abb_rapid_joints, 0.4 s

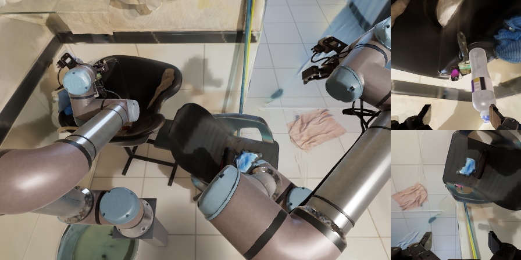R joints 45 -125 111 -93 -71 -41, 373 -368 1119, 45 2 -90, 1 100 2, 88. L joints 88 -97 131 -179 -71 -11, 545 507 1026, 80 29 -53, -34 94 1, 88. Camera -189 37 1689, 54 2 -84, 1 -100 -2
T_ROB_R: MoveAbsJ [44.9,-125.5,110.6,-93.4,-71.1,-40.7], vmax, fine, tool0;
T_ROB_R: g_MoveTo 87.6;
T_ROB_L: MoveAbsJ [88.2,-97.1,130.6,-178.9,-71.4,-10.9], vmax, fine, tool0;
T_ROB_L: g_MoveTo 87.6;

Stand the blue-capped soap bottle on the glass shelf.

T_ROB_L: MoveAbsJ [92.6,-89.4,135.9,-199.3,-68.5,-9.9], vmax, fine, tool0;
